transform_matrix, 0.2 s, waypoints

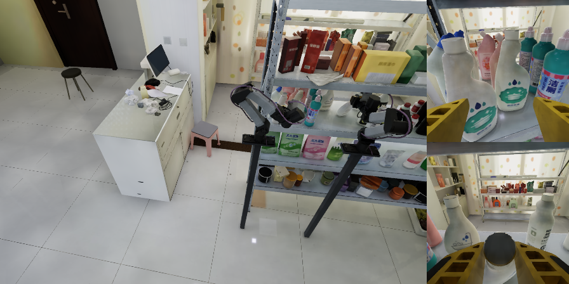R 305 -304 194, 100 7 -4, 7 -100 -1, 30. L 137 131 177, 96 -26 -9, -26 -97 -2, 72. Camera -1119 448 1031, 72 10 -69, 14 -99 0
right matrix: 0.036 0.070 0.997 0.305 -0.006 -0.998 0.070 -0.304 0.999 -0.009 -0.035 0.194; gripper: 0.030
left matrix: 0.078 -0.261 0.962 0.137 -0.045 -0.965 -0.258 0.131 0.996 -0.023 -0.087 0.177; gripper: 0.072

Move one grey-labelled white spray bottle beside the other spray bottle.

right matrix: 0.092 0.053 0.994 0.300 0.011 -0.999 0.052 -0.308 0.996 0.006 -0.093 0.178; gripper: 0.027
left matrix: 0.078 -0.260 0.963 0.137 -0.043 -0.965 -0.257 0.131 0.996 -0.022 -0.086 0.177; gripper: 0.073
